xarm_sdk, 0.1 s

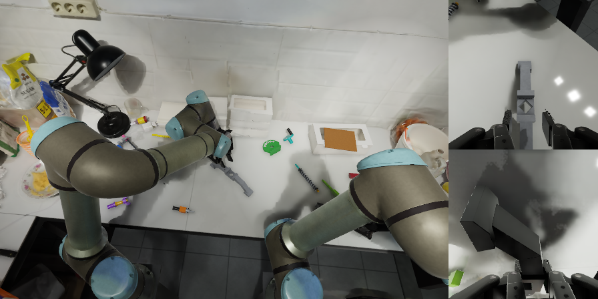R 287 -531 18, 18 68 -71, -97 23 -3, 25. L 479 -29 106, -31 -38 -87, -78 63 0, 40. Camera -96 -38 1053, 56 2 -83, 6 -100 2
right.set_servo_cartesian([287.0, -530.9, 18.1, -177.4, 45.1, -101.4])
right.set_gripper_position(247)
left.set_servo_cartesian([478.8, -28.6, 105.6, 179.9, -29.6, -128.9])
left.set_gripper_position(388)

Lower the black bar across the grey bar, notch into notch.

right.set_servo_cartesian([287.0, -531.0, 21.6, -177.5, 45.0, -101.4])
right.set_gripper_position(1)
left.set_gripper_position(391)
